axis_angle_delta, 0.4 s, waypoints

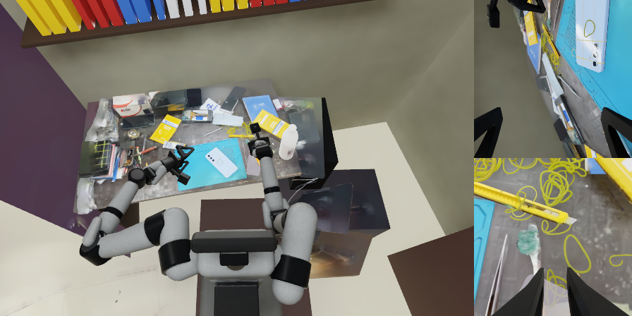R 580 -89 27, 58 20 -79, 31 -95 -1, 20. L 454 206 153, 59 -67 -45, -23 39 -89, 89. Camera -117 -20 1213, 47 2 -88, -1 -100 -2

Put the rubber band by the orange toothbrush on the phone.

right position: 1.2 -0.5 -0.2; rotation: -0.55 -0.55 -0.63 0.9; gripper: 2.1
left position: 0.0 -0.1 -0.1; rotation: 0.86 -0.01 -0.52 0.1; gripper: 9.0
